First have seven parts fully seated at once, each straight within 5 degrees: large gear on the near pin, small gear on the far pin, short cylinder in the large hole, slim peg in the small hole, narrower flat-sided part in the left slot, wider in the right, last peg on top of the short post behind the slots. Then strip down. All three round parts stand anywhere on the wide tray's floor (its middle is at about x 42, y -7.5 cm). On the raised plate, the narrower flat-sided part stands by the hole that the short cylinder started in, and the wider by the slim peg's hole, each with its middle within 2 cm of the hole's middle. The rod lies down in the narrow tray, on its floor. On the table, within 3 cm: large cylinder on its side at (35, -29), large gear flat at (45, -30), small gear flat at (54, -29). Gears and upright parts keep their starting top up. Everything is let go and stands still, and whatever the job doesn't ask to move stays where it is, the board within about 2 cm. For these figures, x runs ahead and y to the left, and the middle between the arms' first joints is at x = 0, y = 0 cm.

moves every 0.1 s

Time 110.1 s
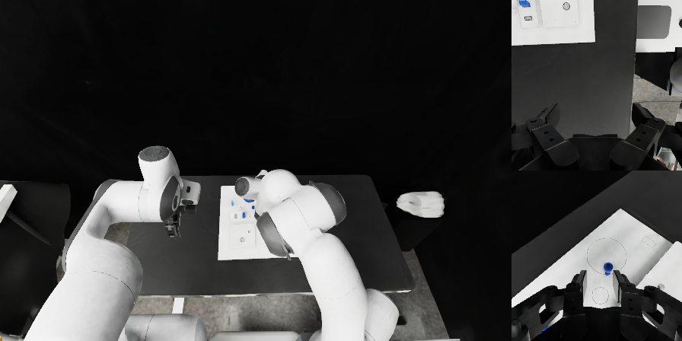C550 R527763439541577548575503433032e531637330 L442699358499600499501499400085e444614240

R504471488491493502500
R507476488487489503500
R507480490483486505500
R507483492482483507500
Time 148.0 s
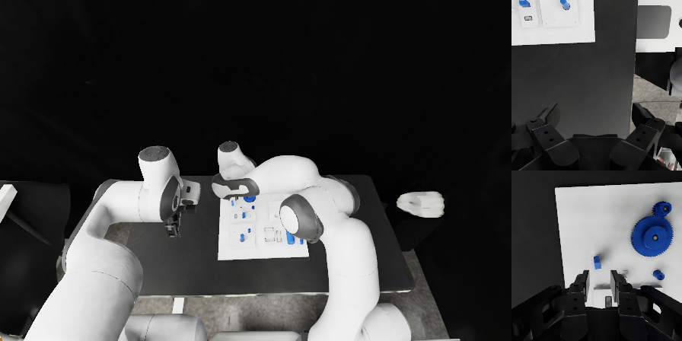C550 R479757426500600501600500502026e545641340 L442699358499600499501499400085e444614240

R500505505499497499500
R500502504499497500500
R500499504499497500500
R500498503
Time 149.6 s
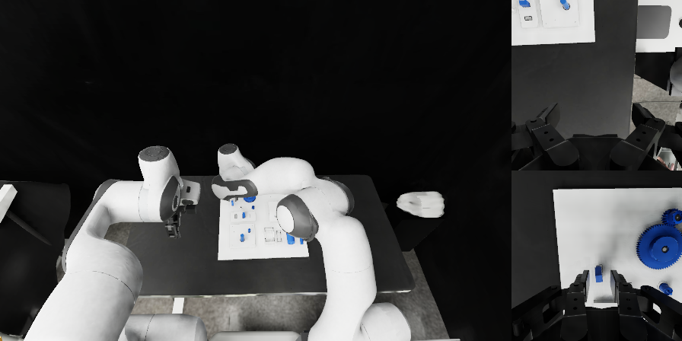C550 R479762428500600501600500504026e543646343 L442699358499600499501499400085e444614240

R502496496
R502497495
R502498495
R501499495
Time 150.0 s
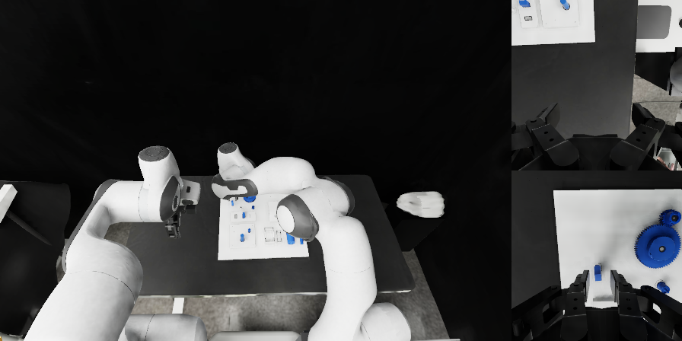C550 R479761428501600500600499505026e543645343 L442699358499600499501499400085e444614240

R501500496
R500501496
R500501497
hold
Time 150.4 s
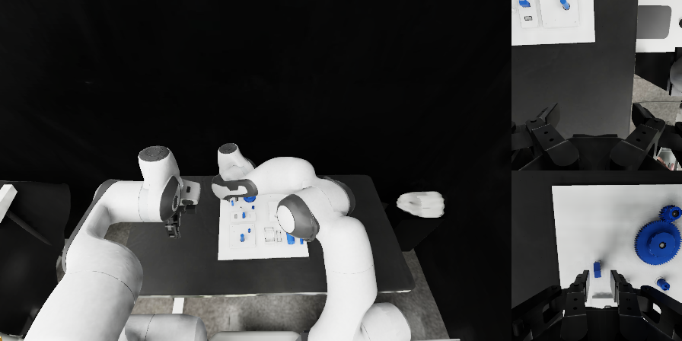C550 R479762427501600500600499504026e543645342 L442699358499600499501499400085e444614240

hold
hold
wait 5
R499503501501498500500
R499506501501495500500
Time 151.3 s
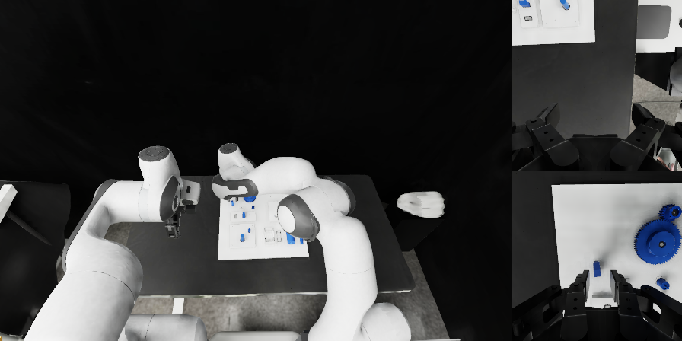C550 R480761427501600499600499505026e544645342 L442699358499600499501499400085e444614240

R498509502501493500500
R498511502501492500500
R498512503501493500500
R498512505501494500500
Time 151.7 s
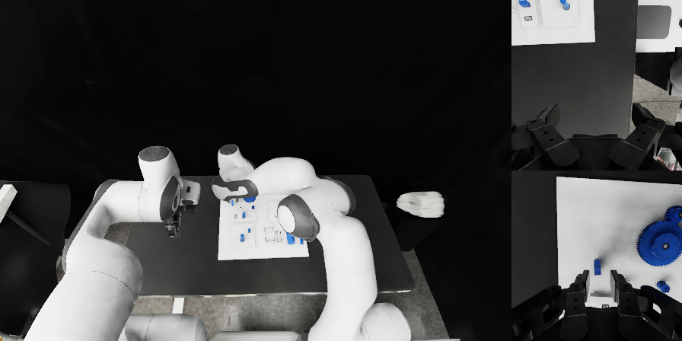C550 R480763426501600499599499512026e544645342 L442699358499600499501499400085e444614240

R497512506501495500500
R497513507501497500500
R497514507
R497513508
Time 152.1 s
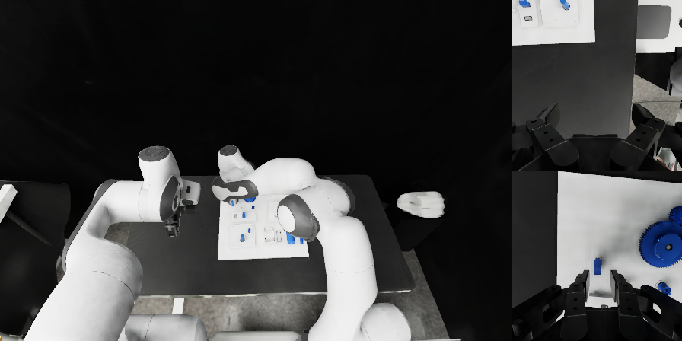C550 R480764425501600498599500514026e544645343 L442699358499600499501499400085e444614240

R497512508
R497510509
R498509509
R498508509
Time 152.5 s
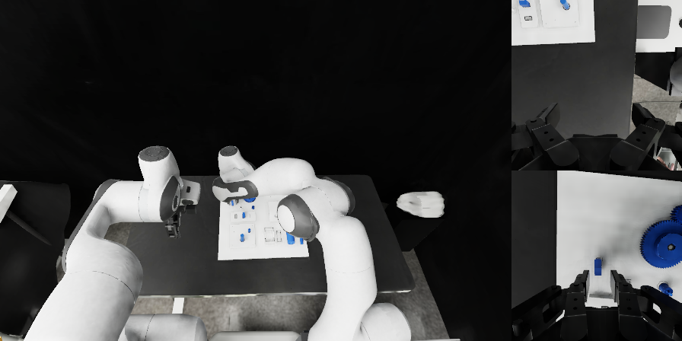C550 R480764425500600498599500515026e544646343 L442699358499600499501499400085e444614240

R498508509
R498507508
R497506507
R497503506
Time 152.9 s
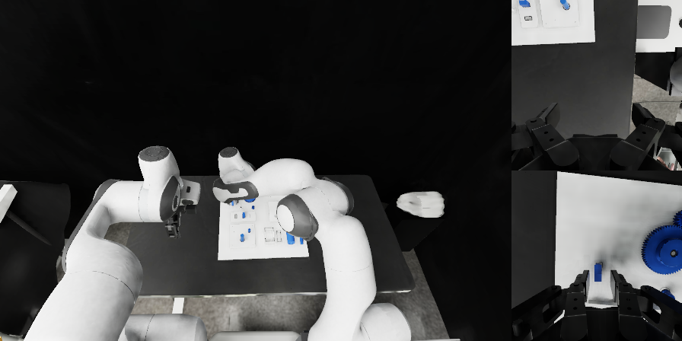C550 R479766426500600499599500516026e543647344 L442699358499600499501499400085e444614240

R498501504
R499499502
hold
R501498499
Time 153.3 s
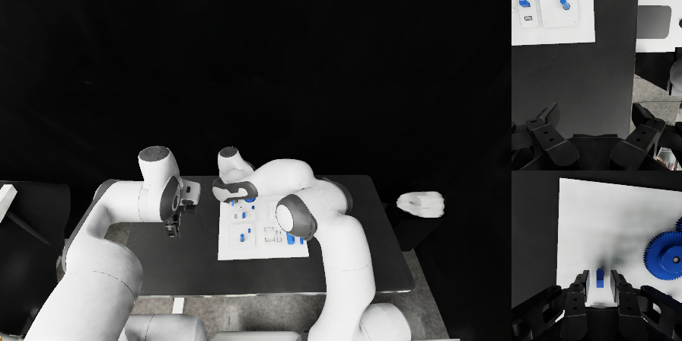C550 R479767428500600500599500516026e543648345 L442699358499600499501499400085e444614240

R501499498
R501499497
R501499497
R501499497
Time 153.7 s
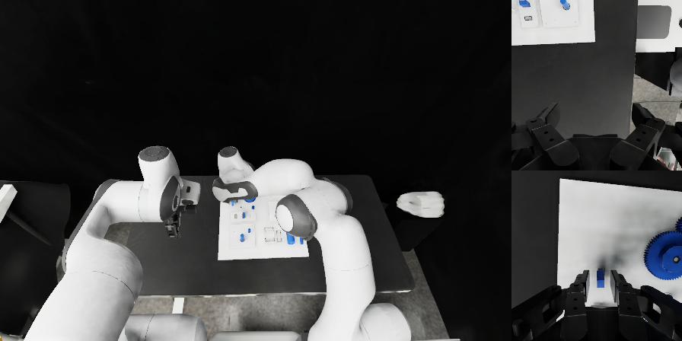C550 R478767428500600500599500515026e543648345 L442699358499600499501499400085e444614240

R502499498
R502499498
R502499498
R502499498
R501499498
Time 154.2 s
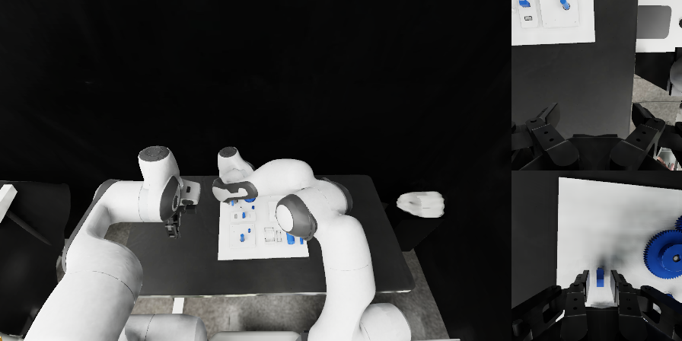C550 R479767427500600500599500515026e543648345 L442699358499600499501499400085e444614240

R501499499
R501499499
R501499499
R501499499501500500474
R501499499501500500474
R501499499501500500475
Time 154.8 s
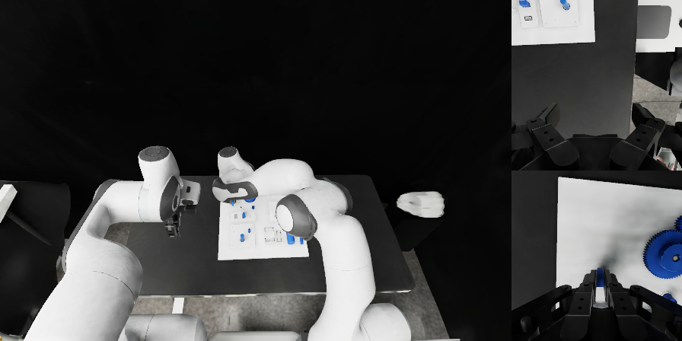C550 R479767427501600500599499515009e543648345 L442699358499600499501499400085e444614240

R501499499500500500491
R501499499500500500491
R500499499500500500491
hold
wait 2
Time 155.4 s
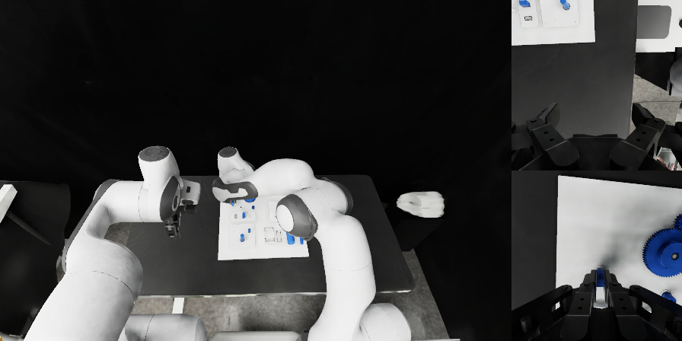C550 R479766427501600500599499515009e543648344 L442699358499600499501499400085e444614240

hold
R500496501
R500492501
R500484500
R500477500
R503475488497502496491
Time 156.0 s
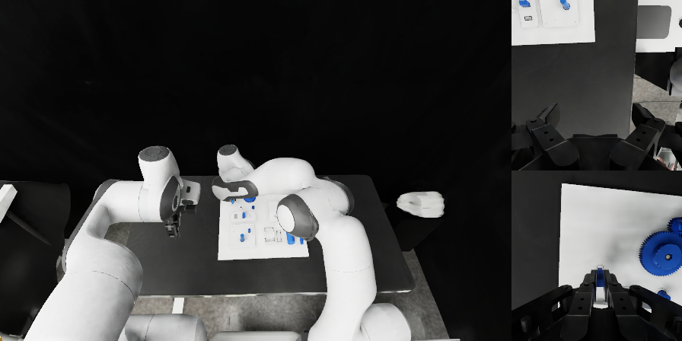C550 R479762428501600501599499515009e543646343 L442699358499600499501499400085e444614240

R504475475495504492491
R505483463492505488491
R504490458492506487491
R505496461492505487491
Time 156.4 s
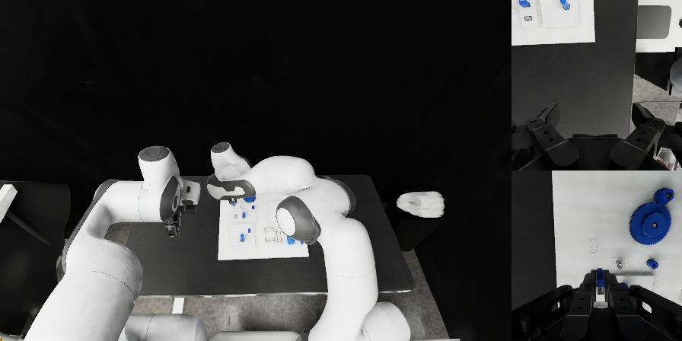C550 R481757419512599494599489510009e542641340 L442699358499600499501499400085e444614240

R505500474495504490491
R506505482496503492491
R506508487497502493491
R506509489497502493491
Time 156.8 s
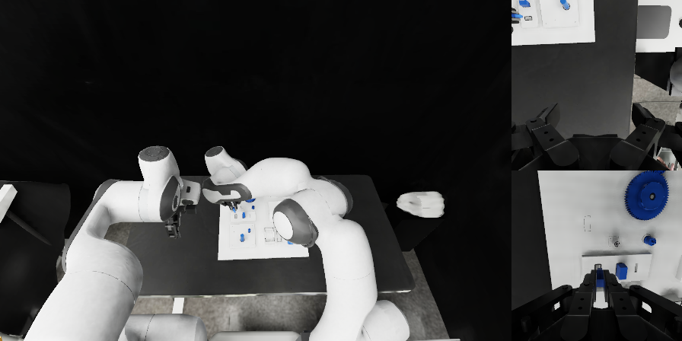C550 R482758412519598490598482507009e540640338 L442699358499600499501499400085e444614240

R504509490497501494491
R501509491498501495491
R500508495498500496491
R499510497499500497491
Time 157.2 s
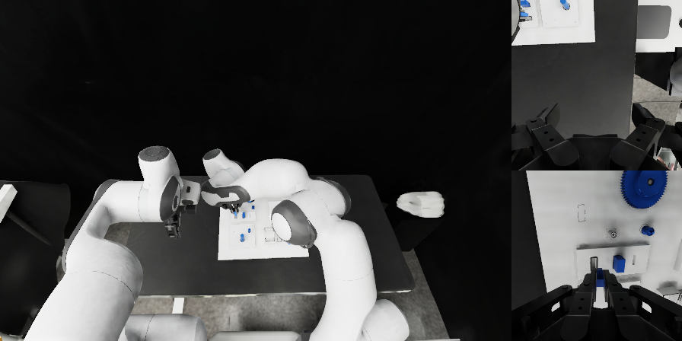C550 R484759409523597488597478506009e539640337 L442699358499600499501499400085e444614240

R499512500
R499514501
R498513502
R497512503
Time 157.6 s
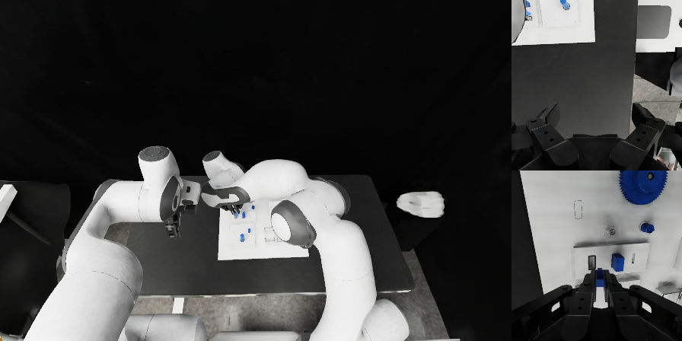C550 R484760408524596487597476506009e538641337 L442699358499600499501499400085e444614240

R496510504
R495509504
R495508504
R495505505
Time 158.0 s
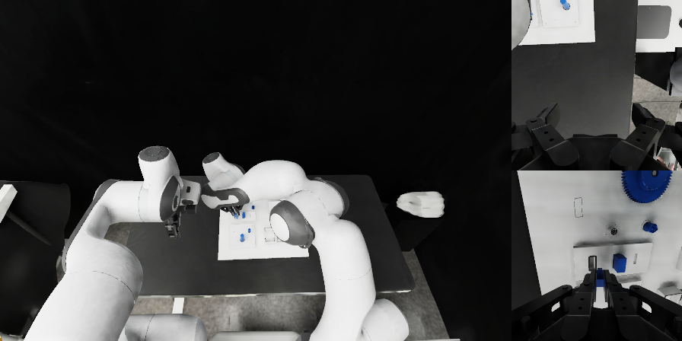C550 R484762407525596487597476506009e538642338 L442699358499600499501499400085e444614240

R495503506
R497501505
R499499504
R500499501
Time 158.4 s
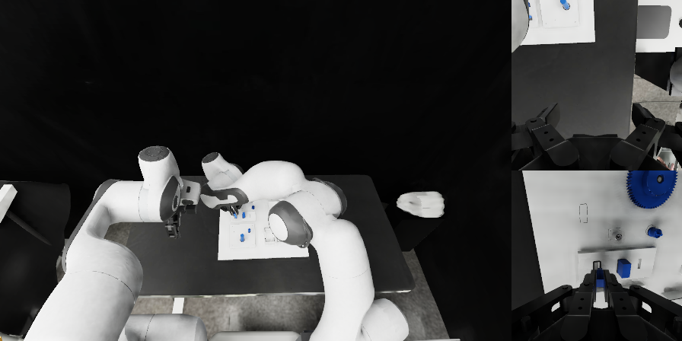C550 R483763409525596487597476506009e537643339 L442699358499600499501499400085e444614240

hold
hold
R501499498
R501499498
R501499498
R501499498
R501499498
R501499498
R501499498
R501499498
R501499498
R501499498
R501499498
R501499498
R501499498
R501499498
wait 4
R500500500
R501502501
R501503501
R501505501
R501506501
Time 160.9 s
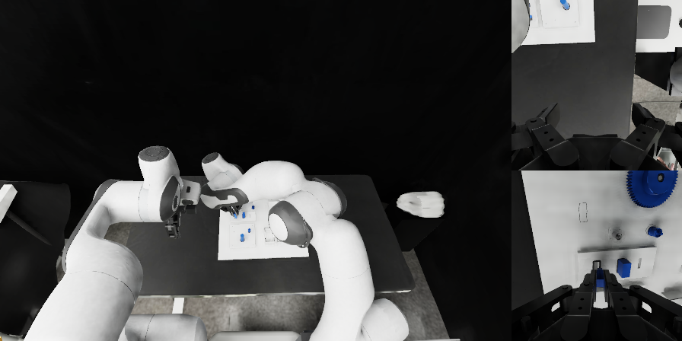C550 R483763409525596487597476506009e537643339 L442699358499600499501499400085e444614240

R501506502
R499506503
R498506505
R497506506
R496507507
R496507508
R495508509
R495508509
R495508510
R496508510
R496509510
R496509510
R496509510
R496509510
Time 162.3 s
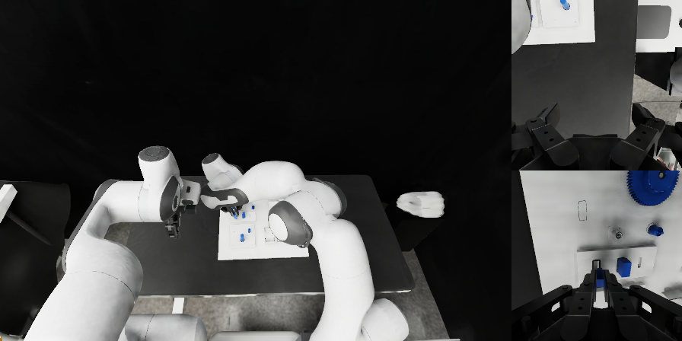C550 R484764408525596487597476506009e537643339 L442699358499600499501499400085e444614240

R496509510
R497508509501500502491
R498507507502500503491
R500506504504500506491
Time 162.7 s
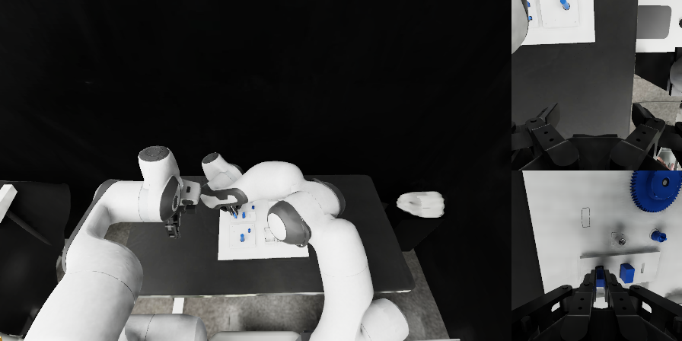C550 R483765410524596488597477506009e537644340 L442699358499600499501499400085e444614240

R501506501505500509491
R503505499507500512491
R503504499508500515491
R503504499509500516491
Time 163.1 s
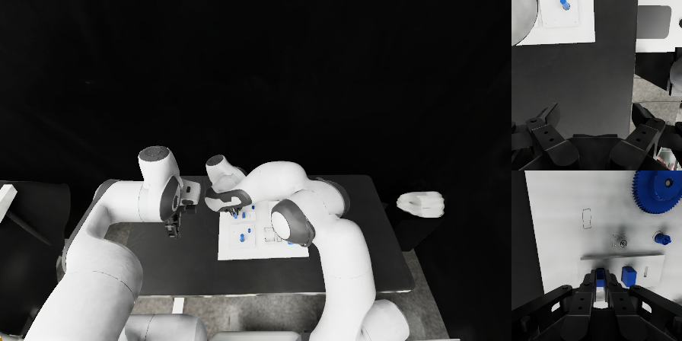C550 R483766410518598492598483506009e539642339 L442699358499600499501499400085e444614240

R504504499509501517491
R503504499508501516491
R503504498507501514491
R503502498505501511491
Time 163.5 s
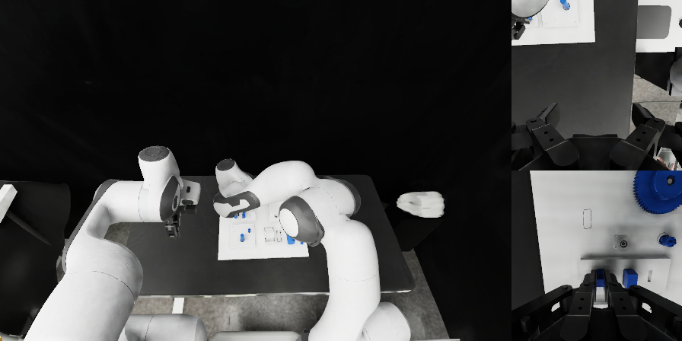C550 R483767410507600498600494506009e544638337 L442699358499600499501499400085e444614240

R503503498503501508491
R502503499501501506491
R502502499501502505491
R502502499501502505491
